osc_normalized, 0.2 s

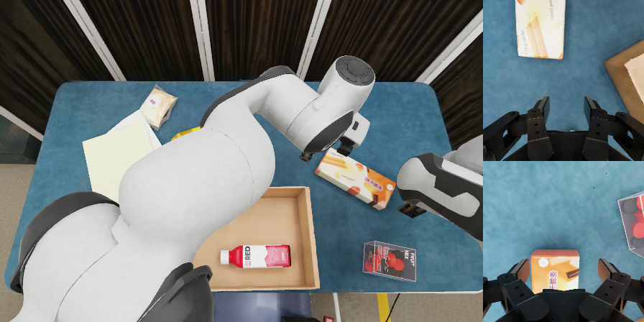R 447 -447 119, -1 0 -100, -87 48 1, 85. L 557 -175 155, 0 0 -100, -89 45 0, 44. Camera 236 5 867, 36 1 -93, 5 -100 1

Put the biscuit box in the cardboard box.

[0.038, -0.087, -0.030, -0.004, 0.002, -0.036, -1.00, 0.045, -0.088, -0.069, 0.001, 0.005, -0.025, -0.02]
